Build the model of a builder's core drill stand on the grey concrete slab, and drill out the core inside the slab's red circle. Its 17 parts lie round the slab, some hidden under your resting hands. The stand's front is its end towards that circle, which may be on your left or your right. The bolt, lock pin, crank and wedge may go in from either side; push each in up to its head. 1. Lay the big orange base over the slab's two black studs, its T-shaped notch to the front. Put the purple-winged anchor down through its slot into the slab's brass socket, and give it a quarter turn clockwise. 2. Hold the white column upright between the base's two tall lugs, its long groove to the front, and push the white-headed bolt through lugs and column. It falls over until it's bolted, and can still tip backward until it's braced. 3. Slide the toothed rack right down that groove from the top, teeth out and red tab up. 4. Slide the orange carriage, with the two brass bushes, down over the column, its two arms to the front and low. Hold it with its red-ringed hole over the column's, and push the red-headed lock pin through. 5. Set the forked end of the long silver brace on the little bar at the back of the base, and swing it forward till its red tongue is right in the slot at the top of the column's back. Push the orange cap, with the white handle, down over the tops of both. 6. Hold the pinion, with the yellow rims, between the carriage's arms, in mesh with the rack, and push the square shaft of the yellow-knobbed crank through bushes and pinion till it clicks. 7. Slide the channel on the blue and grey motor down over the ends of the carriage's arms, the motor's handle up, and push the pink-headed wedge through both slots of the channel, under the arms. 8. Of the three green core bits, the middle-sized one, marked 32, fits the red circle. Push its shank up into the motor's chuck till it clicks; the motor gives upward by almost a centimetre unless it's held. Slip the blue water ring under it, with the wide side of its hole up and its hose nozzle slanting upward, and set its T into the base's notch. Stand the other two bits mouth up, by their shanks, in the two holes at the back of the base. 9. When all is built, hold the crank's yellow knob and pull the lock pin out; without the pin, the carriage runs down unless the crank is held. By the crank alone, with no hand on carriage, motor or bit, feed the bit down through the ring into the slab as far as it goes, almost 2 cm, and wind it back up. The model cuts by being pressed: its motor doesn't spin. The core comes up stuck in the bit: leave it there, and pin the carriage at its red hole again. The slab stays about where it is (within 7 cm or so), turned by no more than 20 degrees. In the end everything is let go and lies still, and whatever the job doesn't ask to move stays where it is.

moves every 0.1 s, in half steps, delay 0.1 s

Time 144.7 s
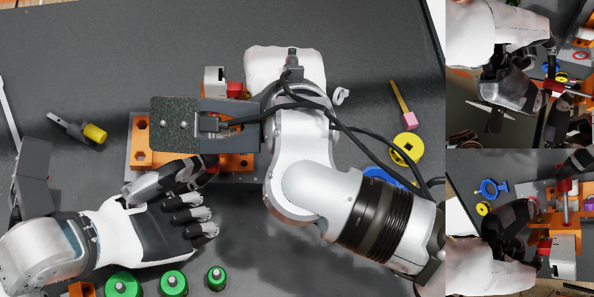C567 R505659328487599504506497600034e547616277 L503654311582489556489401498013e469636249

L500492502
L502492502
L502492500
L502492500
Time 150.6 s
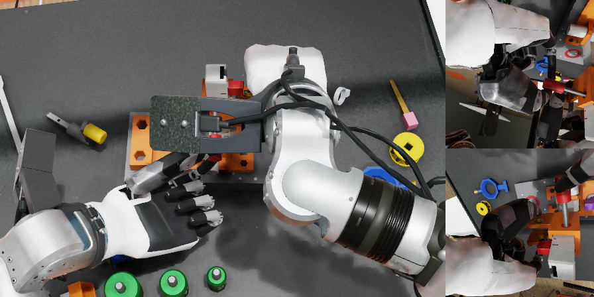C567 R505659328487599504506497600034e548616277 L503654314581490558491401495013e468636249

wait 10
L499500508498502502492
L500496518495502505492
L499496524493502505492
L501494524493500505492
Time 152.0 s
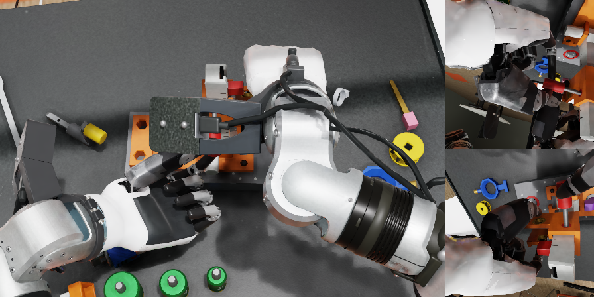C567 R505659328487599504506496600034e548616277 L503654317581493558494400497013e467634251

L502496516
L500494516
L500492516499502504492
L502492518498502504492
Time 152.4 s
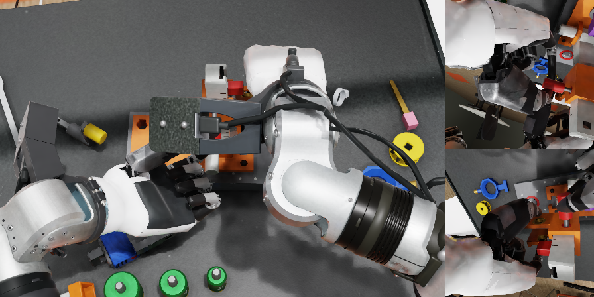C567 R505659328487599504506496600034e548616277 L503653319582497558496400500013e467632254

L502492514
L500490514
L497488512504496499492
L497488510e511498507
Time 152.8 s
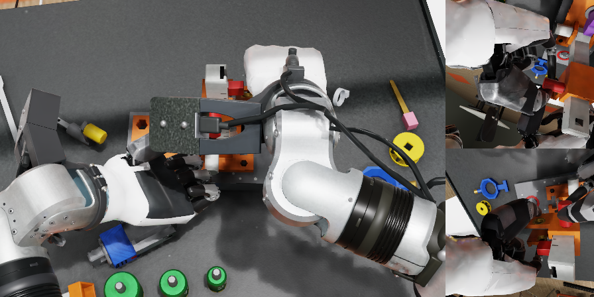C567 R505659328487599504506496600034e548616277 L503653321582498557497400502013e467630256

L497488510e511498505
L495488505
L497488506
L497488508
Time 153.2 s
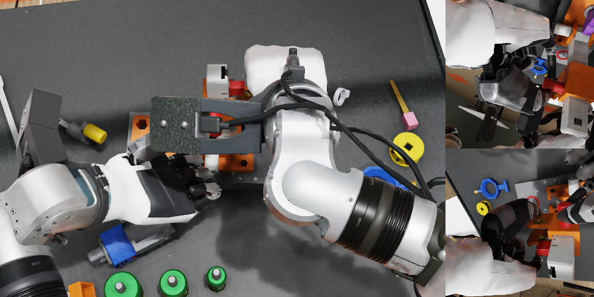C567 R506659328487599504506496600034e548616277 L503653321581498558497400501013e468630256

L497488508
L497488506
L497488506
L497488506
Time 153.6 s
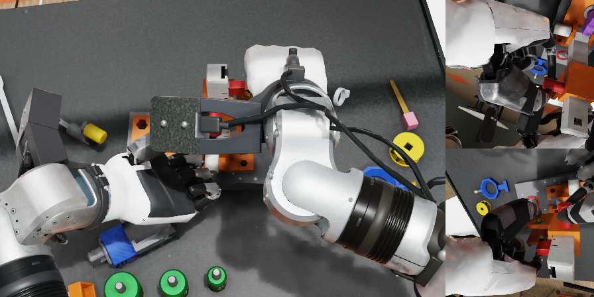C567 R506659328487599504506496600034e548616277 L503653321582498558497400501013e468630256

L497490506
L497490506
L498490504
L499492504
L499492504
L499492504
L499492504
L499492504
L499492504
L499492504
L499494504
L499492504
L499492504
L499492504
L499494504
R500500502502500500519 L502494502500500498520
R499500504502500498519 L502496498500502498520
R499500504502500500515 L502496500502502498514
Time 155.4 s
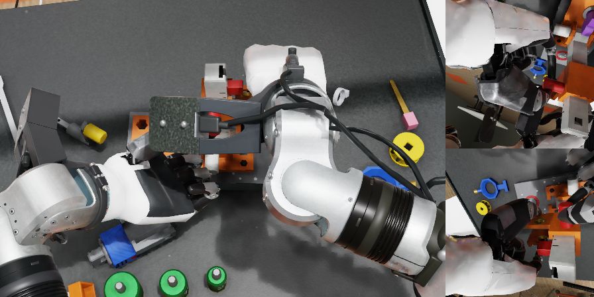C567 R505660328487599504506497600040e547617277 L502652322581497558496400500022e468630256

R499494506502500498505 L504506497
R499490508 L504508499
R501490508 L504508499
R499488510 L506508497
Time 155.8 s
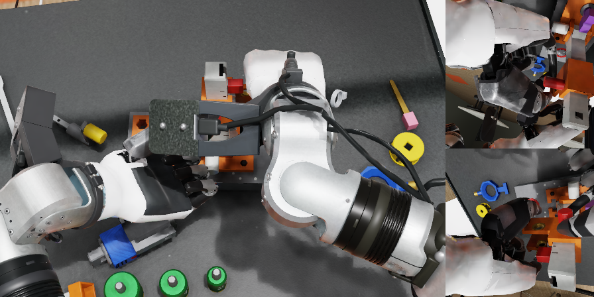C567 R506661327488599503506498600042e547617277 L502652322582496558496400499024e467630257

R499488510 L506508499
R499490508 L506508499
R499492506 L506508499
R499494504 L504508499
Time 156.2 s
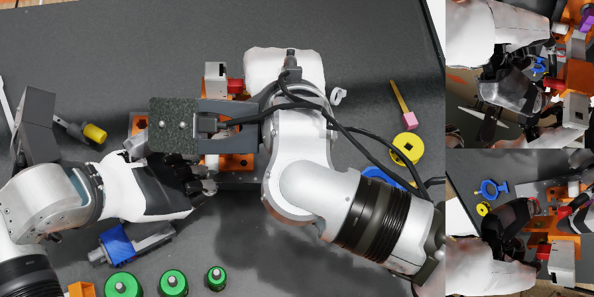C567 R505660328488599504506497600042e547616277 L502651322582496558496400499024e467630257

R499496504 L506508497
L506508497
L506508499
L506508499
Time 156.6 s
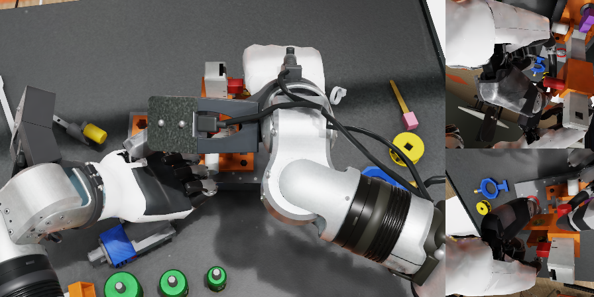C567 R505660328488599504506496600042e547616277 L502651322582496558496400499024e467630257

L506508499
L499516496494500501500
L493526493492502503500
L481530494492502503500
L470534494491502505500
L464536495491500507500
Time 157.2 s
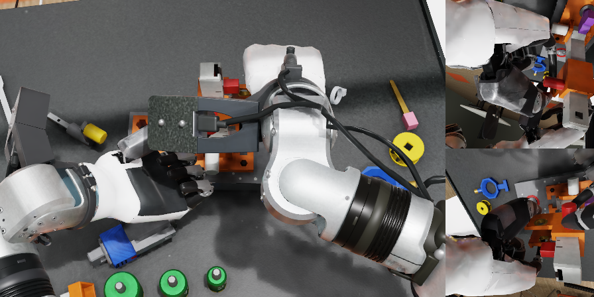C567 R505659328488599504505496600042e547616277 L500651322582494556494400498024e464628257

L462540497491498507500
R504502501 L454542496484498518500
R508502501 L446544495476498529500
R510502501 L447546489472498543500
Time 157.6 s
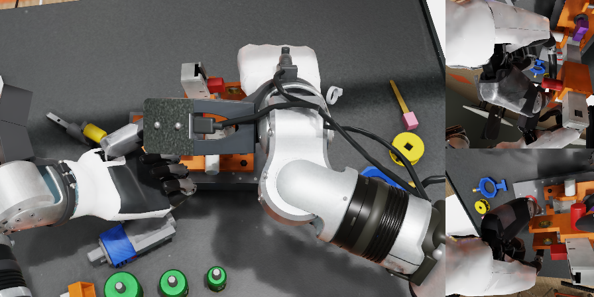C567 R504659328488599505505496600042e547616277 L494650324582495557496400497025e461624259

R506502501 L457560472467504550500
R504502501 L456576464466504558500
L460590451466510564500
L460590449472512565500
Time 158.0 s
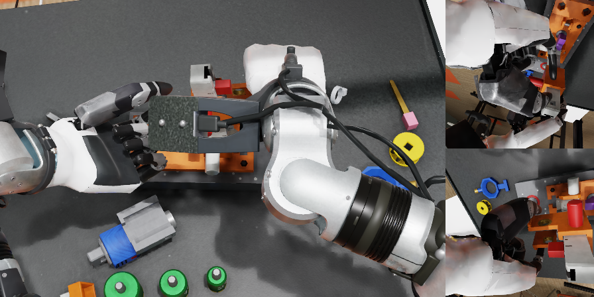C567 R505660328488599504506496600042e547616277 L488648326580515558518402502025e460620262

L460586451476514565500
L458586452481514568500e494516485
L458588450485516569500e490522481
L460590451487516569500
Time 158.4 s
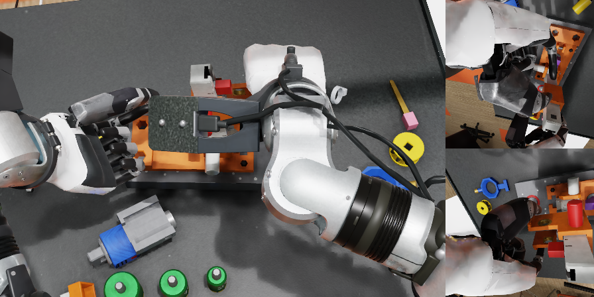C567 R505660328488599504506496600042e547616277 L483650325576534556542409497025e461621262

L460590453489514567500
L451588456493512568500
L445588457495512568500e480528465
L445584459498512566500e473524460
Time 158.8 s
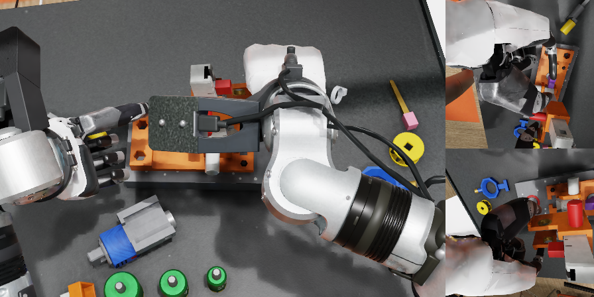C567 R505660328488599504506496600042e547616277 L480653323570547554563424484025e459624259

L445584461498510566500
L448582463500508564500
L440578466502506565500
L434574467504504561500e471516456
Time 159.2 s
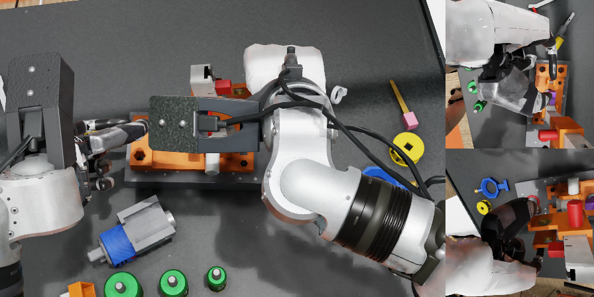C567 R505660328488599504506496600042e547616277 L477656322563556553576444469025e455626254

L433570471503502559500e469510456
L435568474503500555500
L441566474502498549500
L432564477504496549500
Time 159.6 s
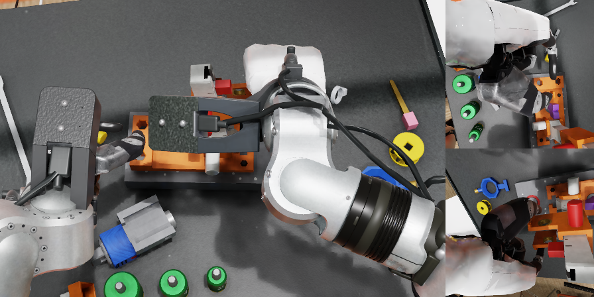C567 R505660328488599504506496600042e547616277 L474659321557562554582463456025e451626249

L430560479504494549500
L428558481506494549500
L428556481506496549500
R504500501 L426552482506496549500
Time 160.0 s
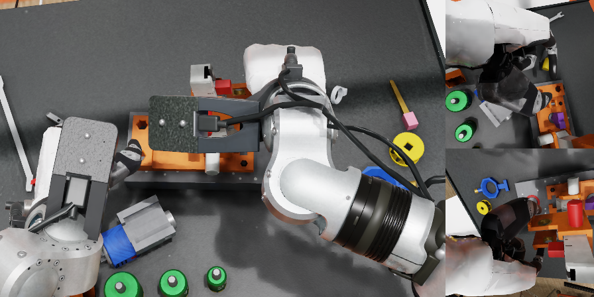C567 R505659328488599504506496600042e547616277 L472661321552564556582479447025e448626245

R510502501500500502500 L428552483508494549500
R504496502 L426550482510494550500
R498490502 L425548484510496550500
R490482501 L423542486512498552500
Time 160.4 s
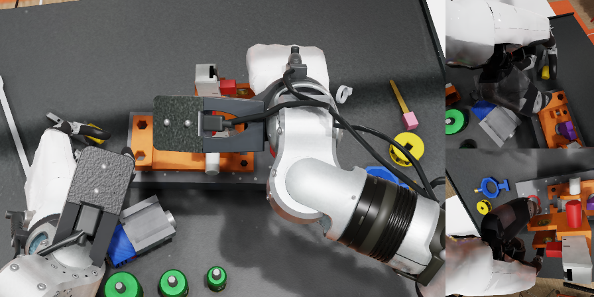C567 R506659329487599504505496600042e547616277 L469663321546567558580496440025e445625242

R482478500 L427542485512498552500
R480478497 L425542484514498552496
R480480497 L425542486514498552500
R488488498 L421540486515502556500
